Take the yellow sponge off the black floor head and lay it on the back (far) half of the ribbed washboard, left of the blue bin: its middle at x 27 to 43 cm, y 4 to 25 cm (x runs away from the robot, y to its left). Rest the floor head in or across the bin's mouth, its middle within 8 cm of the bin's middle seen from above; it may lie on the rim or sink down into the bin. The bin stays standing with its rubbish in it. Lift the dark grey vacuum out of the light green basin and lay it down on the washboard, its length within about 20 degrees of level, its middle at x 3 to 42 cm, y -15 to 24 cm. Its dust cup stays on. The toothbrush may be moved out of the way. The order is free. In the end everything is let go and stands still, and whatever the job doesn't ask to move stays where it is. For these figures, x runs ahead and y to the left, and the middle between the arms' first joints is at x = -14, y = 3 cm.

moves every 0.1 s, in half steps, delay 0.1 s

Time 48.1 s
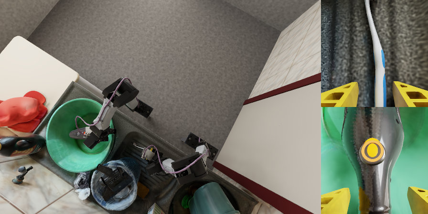C581 R411754251469595498496501600063 L484782215454585527551500586036

R513514499500494493500 L507502507
R512514500500494493500 L507502507
R509508499501496494500 L506502506
R504504500 L503500505
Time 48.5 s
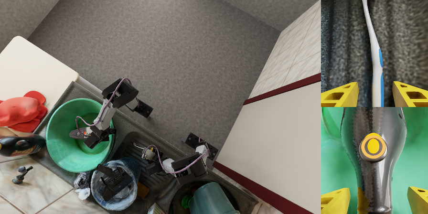C581 R412756251472596498494501600063 L485782215454584528551499586036

hold
hold
hold
hold
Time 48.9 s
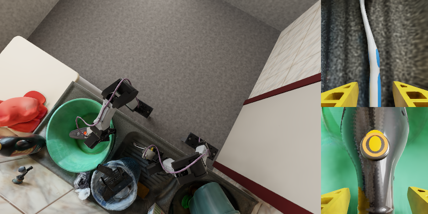C581 R413756250472596497493501600063 L485782216454584529551498586036

R499500498500500500460 L500500500502500499464
R499500498500500500460 L500500500502500499464
R499498498500500500460 L499500498500500500487
R498500501500502500465 L499500498499500498490
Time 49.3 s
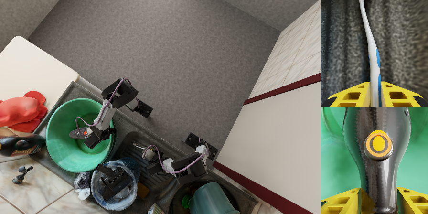C581 R413756250472596497493501600036 L485782216454584529551498586011

R498500501500502500465 L502500499499500498490
R498500501500502500465 L501500497499500498490
hold
hold
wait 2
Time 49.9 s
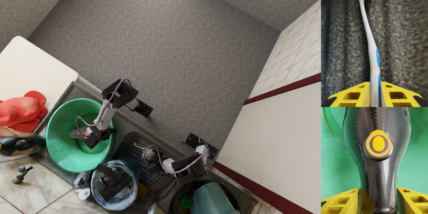C581 R413756250472596497493501600036 L485782216455584529551498586011

R503490501502500506490 L518484491
R506480501501500513490 L534466483
R511460502503500527490 L566462470
R515442505503500538490 L588462459
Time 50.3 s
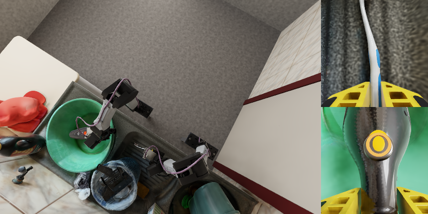C581 R413756250470595498493500600036 L489779214456585529551498586011

R521418510498498546490 L601480457
R516402514493496552490 L604494463501506502490
R506386517485496559490 L587504476499512498490
R493370519479496568490 L566508484496518498490
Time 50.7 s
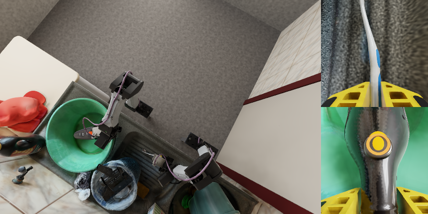C581 R425750253464593496484498599036 L505778205457586527547496588011

R483358518475498573490 L539504494497518499490
R480350517470498576490 L529504501497516499490
R482348516469498574490 L518502503500510500514
R482344516465500576490 L510500505501506502514
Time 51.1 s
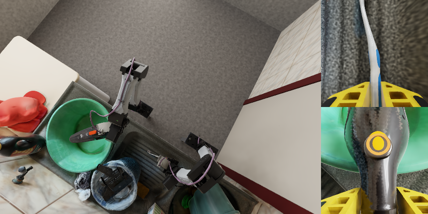C581 R432738257451586485473501596036 L510779203459587528554499584012

R479340516461502577490 L510488501501502502511
R477330512455504575490 L514474496
R467326507450510574490 L527442487
R455324500444516573490 L533412477
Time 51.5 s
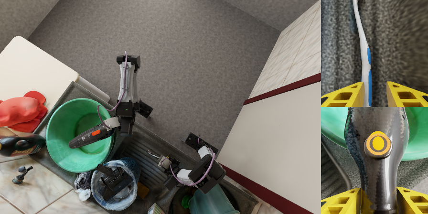C581 R441731262447581476458499591036 L512777202460587528554498584023

R440336495443524571490 L557394464502486506500
R433350495445526570490 L585392463505476504500
R428366491447524566490 L618404466509460504500
R427378489451522564490 L631412467510450505500
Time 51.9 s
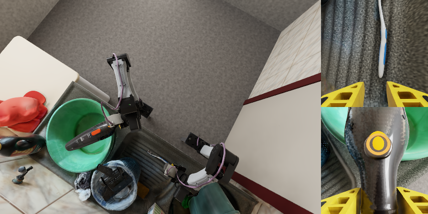C581 R443724264441576473460502592036 L523761191453586517540504592023

R432382482453516560490 L633416468510446508500
R433384476455514559490 L628416466509446511500
R435384475456510561490 L622414465509448514500
R434382473456510561490 L619414463507448515500
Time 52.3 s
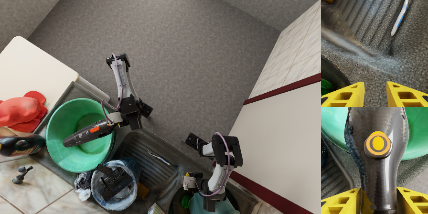C581 R442723265441576473463504593036 L547748180447585498503504600023

R435388475459510562490 L616414462505446516500
R433400481466512562490 L610416461506446517500
R435414487474512559490 L601420462506448517500
R439426494479512556490 L596422461505448518500
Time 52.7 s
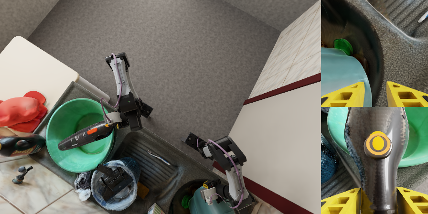C581 R441718262438570466463512592036 L569735170448583479469505595023

R444432498484512553490 L576434466503456517500
R448438497486510549490 L561444473505460518500
R451442498487510546490 L534462483505470516500
R455446500489510542490 L520472490507476515500
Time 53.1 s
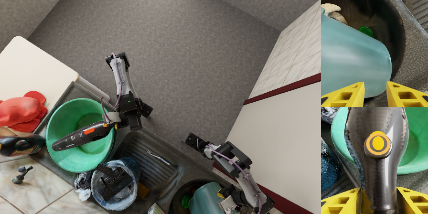C581 R439716262433566465464512592036 L583726164450580467450504587023

R460450500490508540490 L503482498505484511500
R462454500492508536490 L497486499504490510500
R465456501491506534490 L495490503504492510500
R467458500493506533490 L494490502501494509500
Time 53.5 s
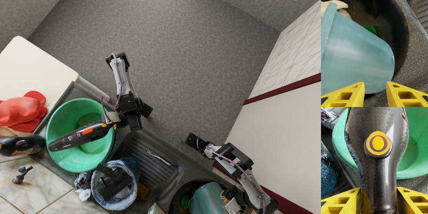C581 R438715262431564465463512592036 L584725163450580467447502585023

R468458501491508531490 L496490500501494509500
R468458501491508531490 L496490500500494507500
R468458501490508532490 L497492499502496506500
R468458501490508532490 L497494499
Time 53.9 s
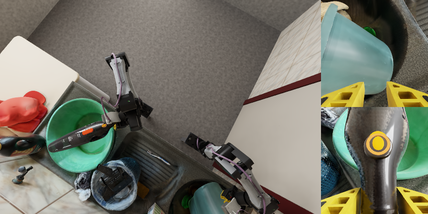C581 R438715261432564464463511592036 L583725163449579466445500584023

R466458503490508532490 L498496501
R466458503491510531490
R466460503491508531490
R468460501491508531490
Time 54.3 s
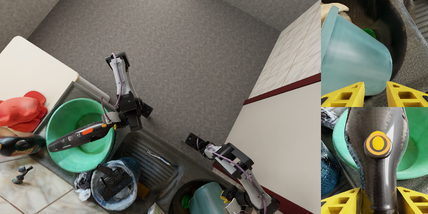C581 R438715262431563464463512592036 L583724163448578466445499583023

R468460501490508532490
R478440488487492536490
R488420477482478540490
R498402463476464541490
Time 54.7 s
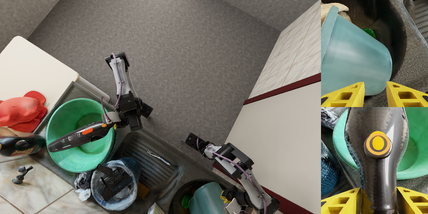C581 R439714261433563461458512590036 L583724163448578466445499583023

R501392457471460544490
R502390454469462545490
R502392451468462544490
R507390448466462540490
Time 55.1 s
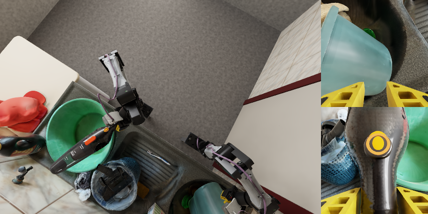C581 R444704257443554438434515574036 L583724163448578466445499583023

R514390444463462535490
R525392439460460527490
R535394433458458520490
R548400430457452511490
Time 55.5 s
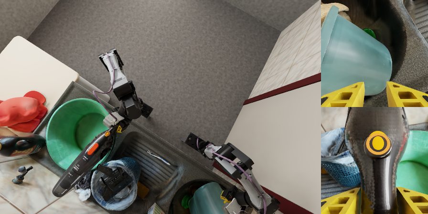C581 R445696254450542425418504557036 L583724163448578466445499583023

R565408423456444502490
R582414417454434498490
R600414411451424493490
R594410417448434488490
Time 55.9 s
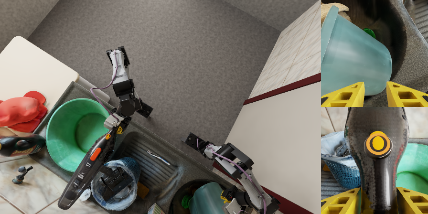C581 R447696251458543420410495544036 L583724163448578466445499583023

R583398426443444484490
R570384432436458481490
R559376437431466477490
R551372439428474477490
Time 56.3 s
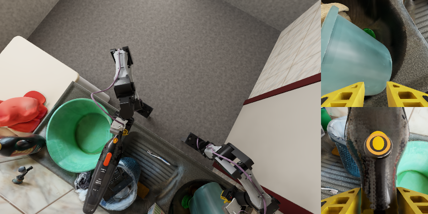C581 R451700249469549419405490530036 L583724163448578466445499583023

R548370441427476475490
R548370441426478476490
R545372441428478477490
R559372432430466478490
